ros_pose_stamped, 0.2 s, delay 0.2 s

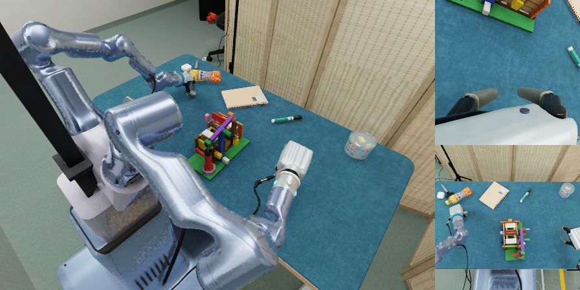R 377 -322 165, 29 50 -82, 89 18 42, 25, tips -6 72 133, -4 121 140, -12 86 85, -30 85 81, -49 91 78. L 560 310 17, 12 -20 -97, 85 53 0, 29, tips -8 68 135, -6 122 142, 5 86 86, 23 87 81, 41 93 79. Camera -130 -521 780, 49 47 -73, 68 -73 0
right_pose: {position: {x: 0.3772, y: -0.3222, z: 0.1647}, orientation: {x: -0.566, y: -0.768, z: -0.299, w: 0.033}}
right_gripper: {position: 0.0254}
right_thumb: {thumb_x: -0.0057, thumb_y: 0.0723, thumb_z: 0.1331}
right_index: {index_x: -0.0042, index_y: 0.1209, index_z: 0.1399}
right_middle: {middle_x: -0.0121, middle_y: 0.0860, middle_z: 0.0851}
right_ring: {ring_x: -0.0301, ring_y: 0.0855, ring_z: 0.0806}
right_little: {little_x: -0.0492, little_y: 0.0910, little_z: 0.0779}
left_pose: {position: {x: 0.5598, y: 0.3104, z: 0.0167}, orientation: {x: 0.481, y: 0.869, z: -0.056, w: 0.102}}
left_gripper: {position: 0.0293}
left_thumb: {thumb_x: -0.0081, thumb_y: 0.0685, thumb_z: 0.1345}
left_index: {index_x: -0.0061, index_y: 0.1215, index_z: 0.1417}
left_middle: {middle_x: 0.0047, middle_y: 0.0860, middle_z: 0.0856}
left_ring: {ring_x: 0.0226, ring_y: 0.0870, ring_z: 0.0810}
left_little: {little_x: 0.0412, little_y: 0.0934, little_z: 0.0785}

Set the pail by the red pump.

right_pose: {position: {x: 0.3773, y: -0.3221, z: 0.1647}, orientation: {x: -0.565, y: -0.768, z: -0.300, w: 0.033}}
right_gripper: {position: 0.0301}
right_thumb: {thumb_x: -0.0057, thumb_y: 0.0725, thumb_z: 0.1330}
right_index: {index_x: -0.0041, index_y: 0.1208, index_z: 0.1399}
right_middle: {middle_x: -0.0121, middle_y: 0.0859, middle_z: 0.0852}
left_pose: {position: {x: 0.5598, y: 0.3093, z: 0.0473}, orientation: {x: 0.481, y: 0.869, z: -0.056, w: 0.103}}
left_gripper: {position: 0.0000}
left_ring: {ring_x: 0.0226, ring_y: 0.0870, ring_z: 0.0811}
